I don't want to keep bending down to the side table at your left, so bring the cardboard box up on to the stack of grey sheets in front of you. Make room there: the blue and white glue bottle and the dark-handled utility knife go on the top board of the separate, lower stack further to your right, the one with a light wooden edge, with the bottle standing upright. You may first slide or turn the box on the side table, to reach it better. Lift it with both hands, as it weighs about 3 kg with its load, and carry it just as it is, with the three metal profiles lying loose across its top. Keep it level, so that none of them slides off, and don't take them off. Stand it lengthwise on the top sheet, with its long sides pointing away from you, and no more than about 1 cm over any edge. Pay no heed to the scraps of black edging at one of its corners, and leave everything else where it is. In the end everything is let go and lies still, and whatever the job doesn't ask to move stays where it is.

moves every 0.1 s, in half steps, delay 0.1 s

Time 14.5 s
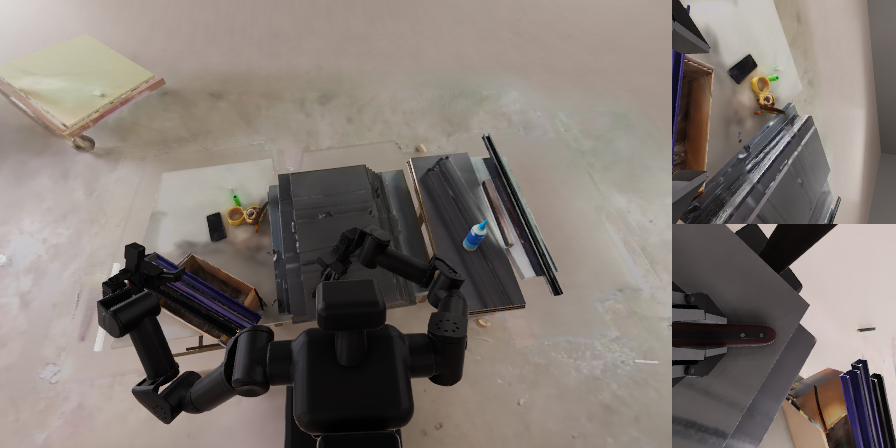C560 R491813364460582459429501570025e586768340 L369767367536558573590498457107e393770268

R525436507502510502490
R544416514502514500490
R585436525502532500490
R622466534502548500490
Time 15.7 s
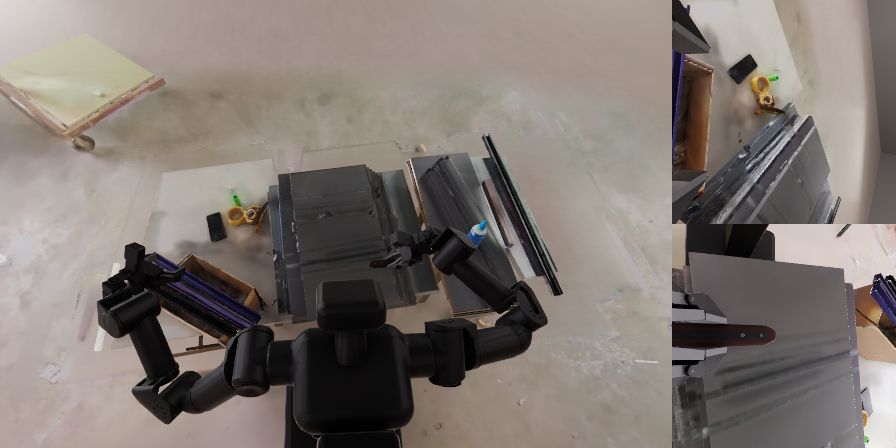C560 R553799379441581499499500600025e630751309 L369767367536558573590498457107e393770268

R649506531499546496490e538440436
R649508531499548496490e530438446
R644516526498550500490
R648526524496550497490
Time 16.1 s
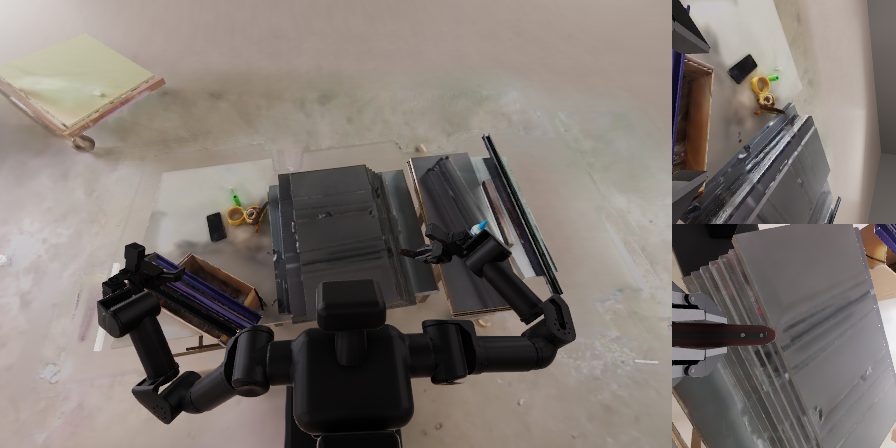C560 R585800387445581522537499593025e637739296 L369767367536558573590498457107e393770268

R643546517497544495490
R636558514498540498490
R622574510498536502490
R616582513500532500490
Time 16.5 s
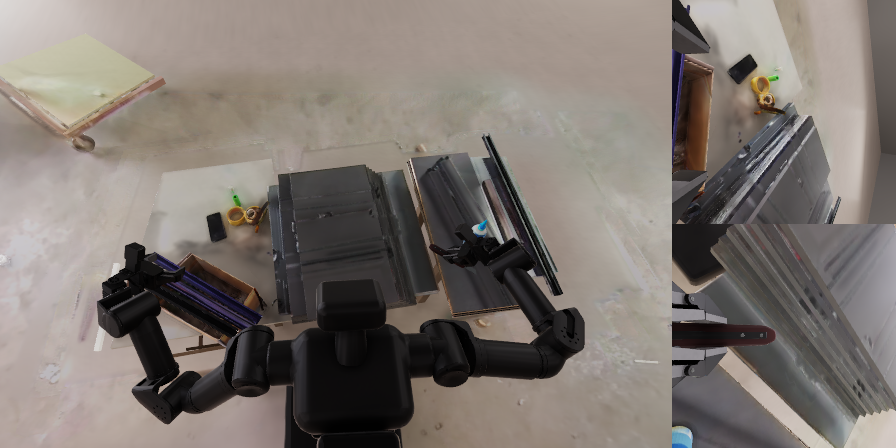C560 R610809390454582534560500580025e638738290 L369767367536558573590498457107e393770268

R606592509500530500490
R598596507500530500490
R577590510502524502490e470578511
R559584511502520502490e464576518
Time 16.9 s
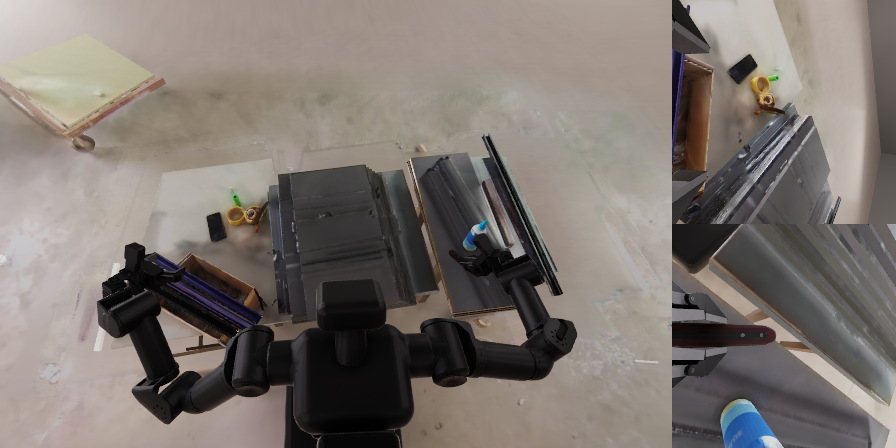C560 R633832390464583543576500564025e634750291 L369767367536558573590498457107e393770268

R530574512504512503490
R508568510
R501546508
R499526508
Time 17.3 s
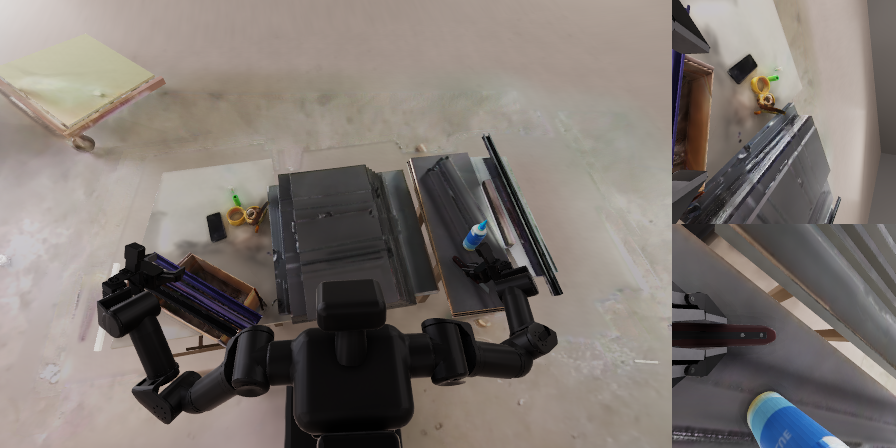C560 R637845391465582545579500561025e629761294 L369767367536558573590498457107e393770268

R503512509
R501512506
R501506504
R501498504
